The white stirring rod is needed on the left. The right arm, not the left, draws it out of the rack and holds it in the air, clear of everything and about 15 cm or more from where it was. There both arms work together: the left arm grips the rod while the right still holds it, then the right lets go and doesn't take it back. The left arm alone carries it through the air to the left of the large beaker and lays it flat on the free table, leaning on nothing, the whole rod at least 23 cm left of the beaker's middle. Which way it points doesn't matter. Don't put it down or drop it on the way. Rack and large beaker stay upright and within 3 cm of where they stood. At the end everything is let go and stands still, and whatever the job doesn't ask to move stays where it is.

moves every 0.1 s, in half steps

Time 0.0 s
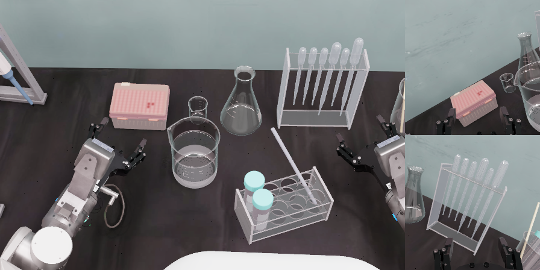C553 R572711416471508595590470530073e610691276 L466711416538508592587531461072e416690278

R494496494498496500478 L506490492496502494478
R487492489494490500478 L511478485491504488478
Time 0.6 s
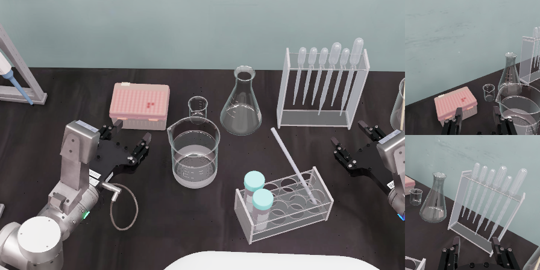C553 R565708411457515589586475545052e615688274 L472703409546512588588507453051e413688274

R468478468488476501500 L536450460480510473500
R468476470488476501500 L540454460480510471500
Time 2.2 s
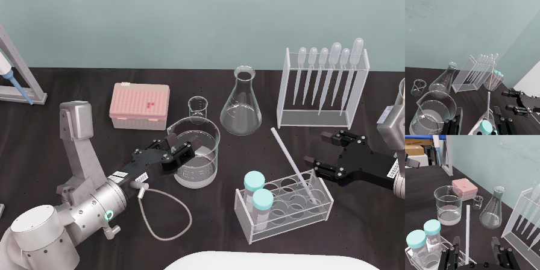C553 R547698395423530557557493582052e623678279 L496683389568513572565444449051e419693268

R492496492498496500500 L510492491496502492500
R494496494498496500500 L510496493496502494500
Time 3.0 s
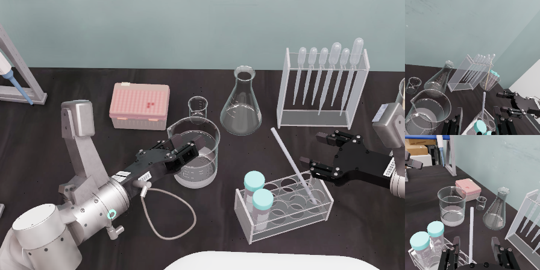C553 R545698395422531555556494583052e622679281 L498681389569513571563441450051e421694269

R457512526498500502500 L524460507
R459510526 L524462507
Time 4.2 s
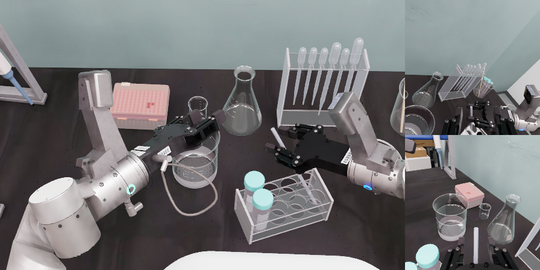C553 R531702403422530555556496583031e613683290 L505670391569513571563441450051e427695277

R498500504500500500463 L504496498
R500500502500500500477
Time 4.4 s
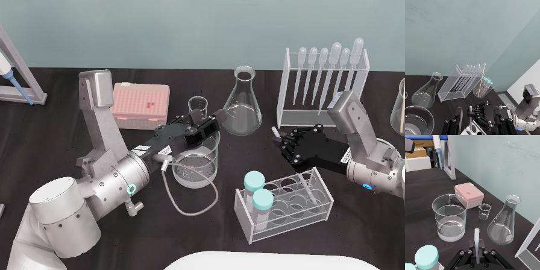C553 R531702403422530555556496583006e613683290 L505670391569513571563441450051e427695277

hold
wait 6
R488480507
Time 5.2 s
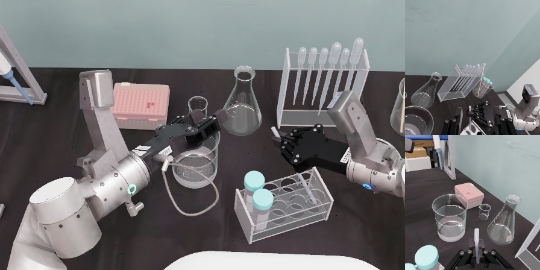C553 R531702404422531554556496583006e612683291 L505670391569512571563441449051e427695277

R479462513
R463432520
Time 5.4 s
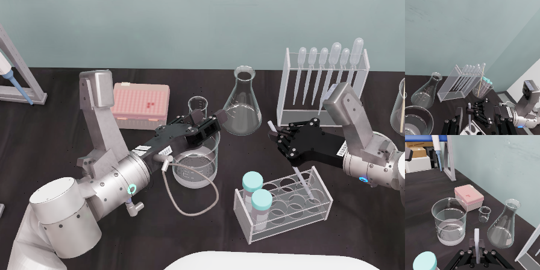C553 R529698405422532554556496583006e611683293 L505670391569512571563441449051e427695277

R455420525
R451410525
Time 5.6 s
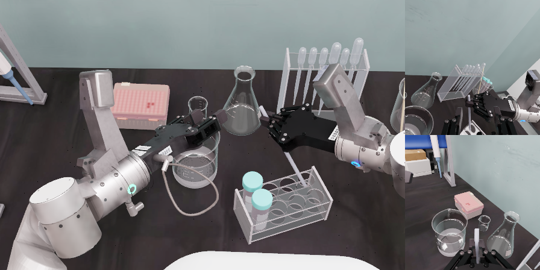C553 R525691408422532554556496583006e609682297 L505670391569512571563441449051e427695277

R451410525
R459416524492508508495
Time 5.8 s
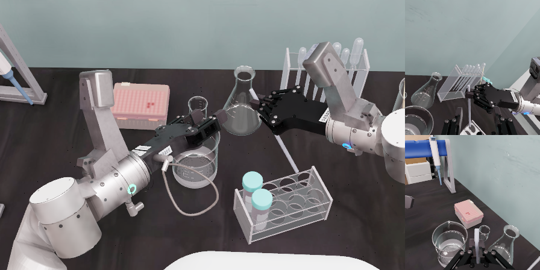C553 R520683410423532555558498582006e606680301 L505670391569512571563441449051e427695277

R467424522483516513495
R475434515479518517495
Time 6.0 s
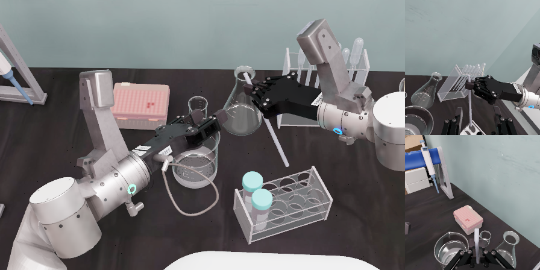C553 R518677412425533558563507577006e602680305 L505670391569512571563441449051e427695277

R479440513477518519495
R483448513477520519495
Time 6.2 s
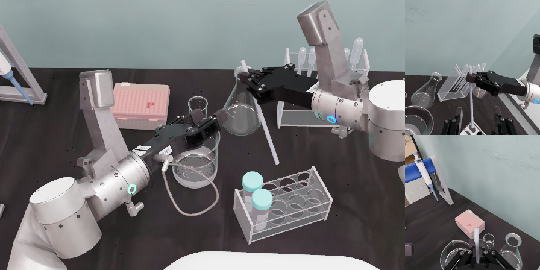C553 R516672414428534560568519571006e597682307 L505670391569512571563441449051e427695277

R483446513477520519495
R482448509477518519495
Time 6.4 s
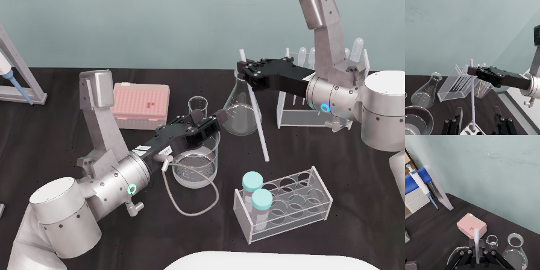C553 R515668415430535562572529564006e590683309 L505670391569512571563441449051e427695277

R482450509479518517495
R484458507485514515495
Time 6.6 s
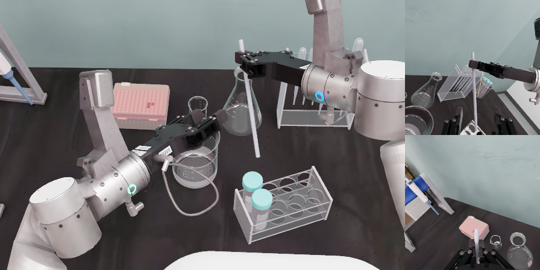C553 R515665416433537564574536557006e584684310 L505670391569512571563441449051e427695277

R486466505489508513495e475492515
R494482502494504506495e503490510
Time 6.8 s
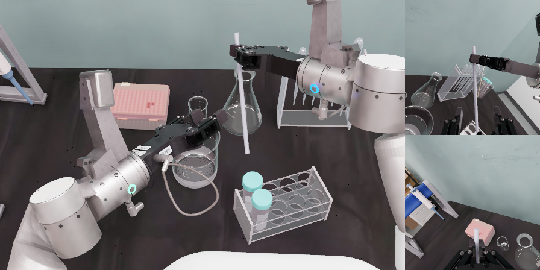C553 R512662417432536564573542553006e580683312 L505670391569512571563441449051e427695277

R502494504
hold
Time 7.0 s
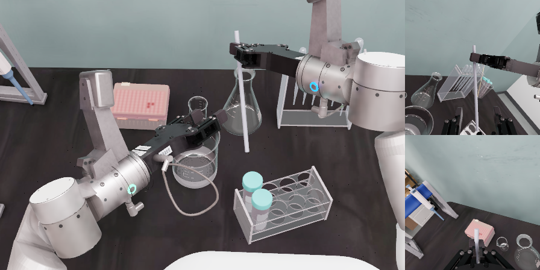C553 R513661417433536565574542553006e581683312 L505670391569512571563441449051e427695278

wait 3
L513502515
L526506531
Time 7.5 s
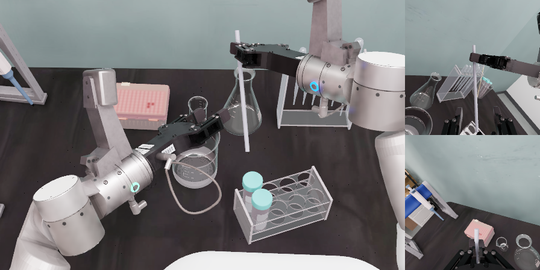C553 R513661417433536565574542553006e581682312 L506670392569513571563441449051e428695278

L532506538502500502500
L532506536
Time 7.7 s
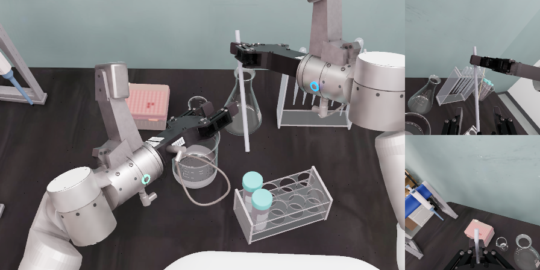C553 R513661417433536565574542553006e581682312 L510671397569513571563442449051e430695283

L528504532
L519502525
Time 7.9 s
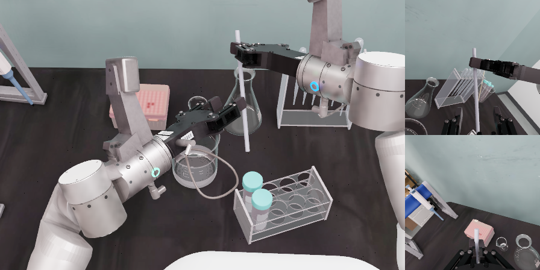C553 R513661417433536565574542553006e581682312 L513672399569513571563442449051e432695286

L515500521500500502485
L513502519502500502485
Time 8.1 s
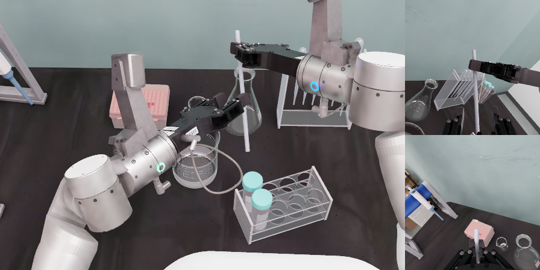C553 R513661417433536565574542553006e581682312 L515672401569513571563442449042e433695288

L511502515502498500491
L509504514
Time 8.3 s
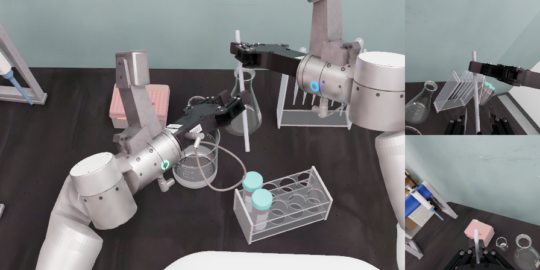C553 R513661417433536565574542553006e581682312 L516672402569512571564442449037e434695288

L509502514
L509502514
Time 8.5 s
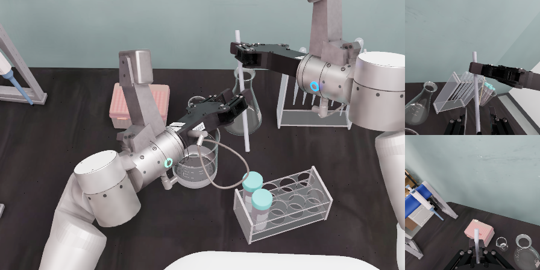C553 R513661417433536565574542553006e581682312 L517672404569512572564442449037e435695290

L509500512
L504500508500500502463
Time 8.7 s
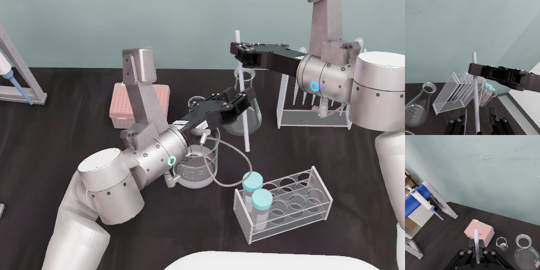C553 R513661417433536565574542553006e581682312 L518672404569512572564442449031e436695290

L500500504500500502463
L498500502500500500476
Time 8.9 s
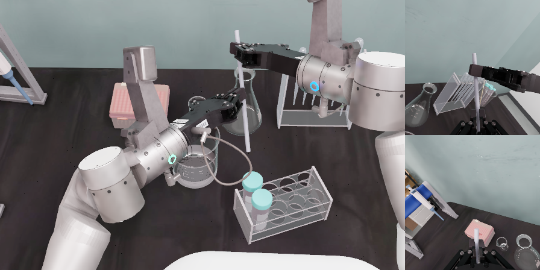C553 R513661417433536565574542553006e581682312 L518672405569513572564443449006e436694291

L500500502500500500495
L500500502500500500495
L500500500500500500495
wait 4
R500500500500500500528
